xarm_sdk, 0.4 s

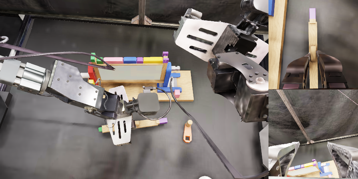R 151 -136 353, 90 14 -41, 1 -95 -30, 63. L 31 -7 45, 8 -31 -95, -97 -23 -1, 11. Camera -168 -42 699, 42 5 -90, 11 -99 -1
right.set_servo_cartesian([151.4, -136.4, 352.7, -143.8, -59.1, -31.5])
right.set_gripper_position(752)
left.set_servo_cartesian([30.5, -7.1, 44.6, -179.5, -18.8, -77.1])
left.set_gripper_position(129)

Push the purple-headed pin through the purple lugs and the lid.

right.set_servo_cartesian([151.2, -136.3, 352.8, -143.9, -59.1, -31.5])
right.set_gripper_position(756)
left.set_servo_cartesian([29.8, -11.2, 74.8, -179.6, -19.6, -77.5])
left.set_gripper_position(0)
